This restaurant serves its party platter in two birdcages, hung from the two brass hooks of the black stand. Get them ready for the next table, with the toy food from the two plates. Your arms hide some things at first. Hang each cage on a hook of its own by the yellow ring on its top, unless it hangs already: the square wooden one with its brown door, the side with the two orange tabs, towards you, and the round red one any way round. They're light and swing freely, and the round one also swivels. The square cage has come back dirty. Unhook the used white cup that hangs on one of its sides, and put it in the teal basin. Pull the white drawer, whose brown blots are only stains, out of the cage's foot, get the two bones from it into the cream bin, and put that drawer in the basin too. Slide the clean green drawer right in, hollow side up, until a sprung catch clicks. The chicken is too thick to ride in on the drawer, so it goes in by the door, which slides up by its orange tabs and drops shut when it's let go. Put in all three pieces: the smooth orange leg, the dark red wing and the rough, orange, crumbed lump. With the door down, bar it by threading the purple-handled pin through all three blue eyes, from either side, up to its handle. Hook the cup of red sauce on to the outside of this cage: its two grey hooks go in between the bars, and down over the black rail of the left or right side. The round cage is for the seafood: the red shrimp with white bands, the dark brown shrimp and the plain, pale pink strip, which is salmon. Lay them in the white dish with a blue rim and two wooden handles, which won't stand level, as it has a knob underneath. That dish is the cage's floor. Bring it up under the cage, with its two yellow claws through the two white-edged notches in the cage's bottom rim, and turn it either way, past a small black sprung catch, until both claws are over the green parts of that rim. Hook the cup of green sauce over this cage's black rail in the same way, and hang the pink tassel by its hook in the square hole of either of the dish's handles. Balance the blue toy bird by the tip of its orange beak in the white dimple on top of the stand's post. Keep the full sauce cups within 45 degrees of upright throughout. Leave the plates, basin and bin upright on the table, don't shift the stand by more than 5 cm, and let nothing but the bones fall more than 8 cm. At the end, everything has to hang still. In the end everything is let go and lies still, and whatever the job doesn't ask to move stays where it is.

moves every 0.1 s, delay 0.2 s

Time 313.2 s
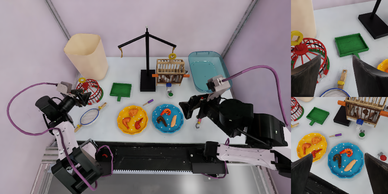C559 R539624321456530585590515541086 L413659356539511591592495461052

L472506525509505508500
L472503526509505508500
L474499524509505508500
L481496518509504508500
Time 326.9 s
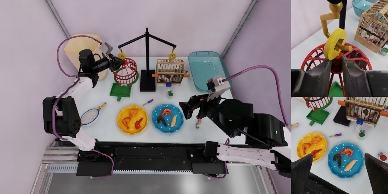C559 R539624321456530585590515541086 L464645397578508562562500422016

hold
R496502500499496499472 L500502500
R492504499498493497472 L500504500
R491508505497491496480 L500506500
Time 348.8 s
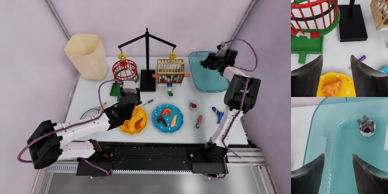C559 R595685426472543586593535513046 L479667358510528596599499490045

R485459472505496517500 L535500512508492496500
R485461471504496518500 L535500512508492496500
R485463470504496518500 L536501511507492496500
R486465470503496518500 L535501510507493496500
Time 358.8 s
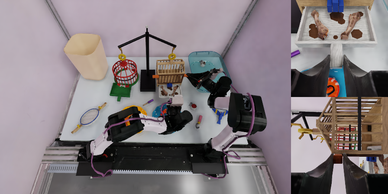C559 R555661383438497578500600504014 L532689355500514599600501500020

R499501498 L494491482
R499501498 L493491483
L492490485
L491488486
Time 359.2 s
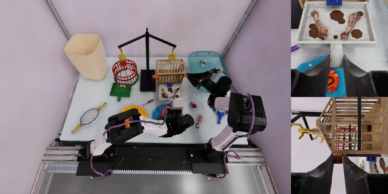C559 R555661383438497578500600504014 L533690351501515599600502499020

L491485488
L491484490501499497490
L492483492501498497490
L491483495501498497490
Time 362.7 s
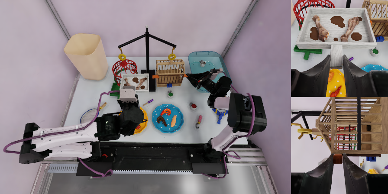C559 R555661383437498578500600503014 L479640337505513599600495496020

L466468519494506508490
L468470524494506508490
L476477526494507508490
L483481526494508507490
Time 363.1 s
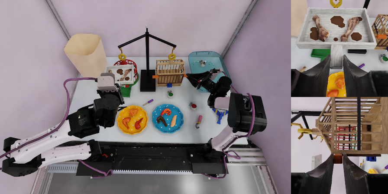C559 R555661383437498578500600503014 L463628341501514599600495499020

L489484525495509505490
L501490519496510504490
L501490522497509503490
L500489525497509503490
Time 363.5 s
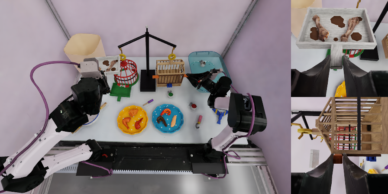C559 R555661383437498578500600503014 L449620348495517598600498506020

L492484532497507502490
L496485527498507501490
L498485528499508501490
L498487531499508501490
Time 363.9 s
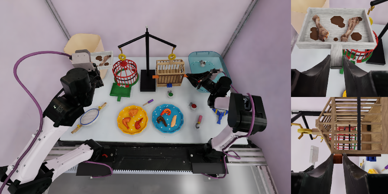C559 R555661383437498578500600503014 L440616354490518598600499510020

L491485537499507501490
L493487533500506501490
L495488534501508500490
L495489537501508500490
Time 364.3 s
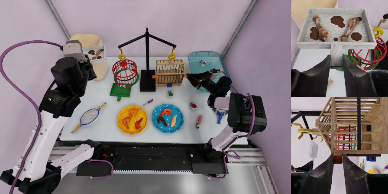C559 R555661383437498578500600503014 L432612361486520597599500514020

L489486544502507500490
L493486539503507500490
L494488540504508500490
L494487542506508500490
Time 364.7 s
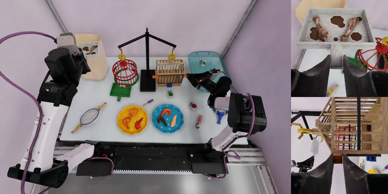C559 R555661383437498578500600503014 L424612368483523596599500517020

L486485549507507500490
L491485543507507500490
L492488543506508500490
L492489544507508500490
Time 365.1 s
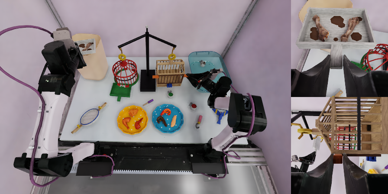C559 R555661383437498578500600503014 L417614376481524595598500519020

L485488550507507501490
L488489543507506501490
L489493543506507501490
L489493543507508501490
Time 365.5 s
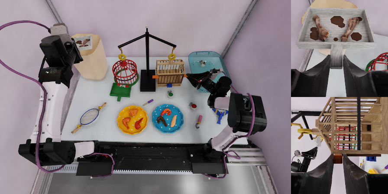C559 R555661383437498578500600503014 L411615385480525595598500520020

L483493549508507501490
L488492543508507501490
L488496543506507502490
L487496543506507503490
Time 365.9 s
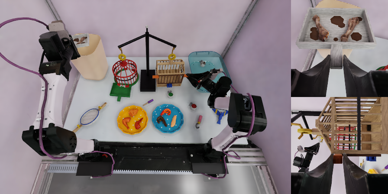C559 R555661383437498578500600503014 L406617392479525595598500521020

L481495548507506503490
L477499549506505506490
L480503546504506508490
L486500539504506508490
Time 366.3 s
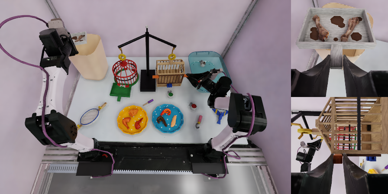C559 R555661383437498578500600503014 L400620401478526594597501522020

L492494534505507512490
L496490530505507516490
L499487525504507520490
L501487522503506523490
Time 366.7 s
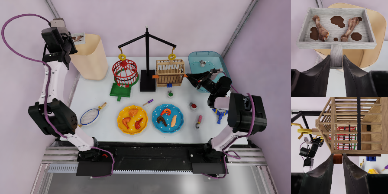C559 R555661383437498578500600503014 L393626409476528593597508523020

L502488519502506525490
L505488519501506526490
L504491518500506526490
L503494517499505526490
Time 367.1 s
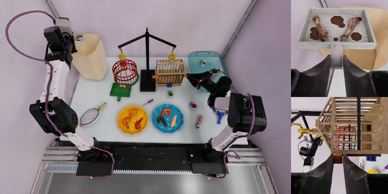C559 R555661383437498578500600503014 L392624411472525593594527521020

L503497517499505526490
L503499517499504527490
L503502516498504526490
L503500516498504526490
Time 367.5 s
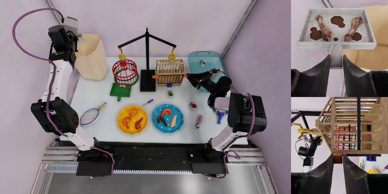C559 R555661383437498578500600503014 L393622411468521592586548518020

L503497516499505526490
L504496516499505526490
L504497515499505526490
L505496515499504526490
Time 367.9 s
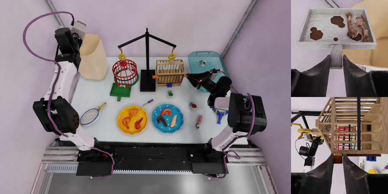C559 R555661383437498578500600503014 L393623412464519591572568514020

L505495515500504526490
L505494514500504527490
L505494514500505527490
L505495514499505526490
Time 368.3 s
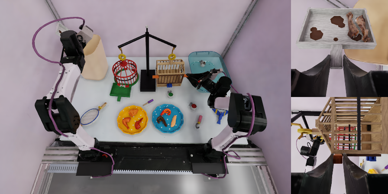C559 R555661383437498578500600503014 L393624412461516591558581510020

L506493514500505526490
L506492514500505526490
L507494514500505526490
L507495514499505526490
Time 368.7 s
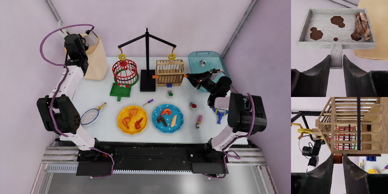C559 R555661383437498578500600503014 L393624412458511590535594504020

L507496514499505526490
L507497514499505527490
L507498514499505527490
L508499515499505527490
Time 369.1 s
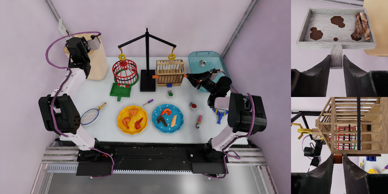C559 R555661383437498578500600503014 L393624412457506590516599500020

L506500515499505526490
L505501514498504526490
L505502514498504526490
L504503514498505525490
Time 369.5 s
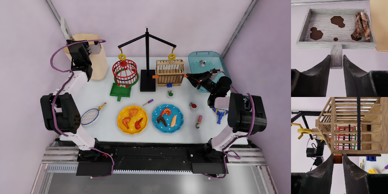C559 R555661383437498578500600503014 L393624412456500590490599495020

L505503514498505522490
L505504513499505519490
L505503513500506515490
L504504513500506511490
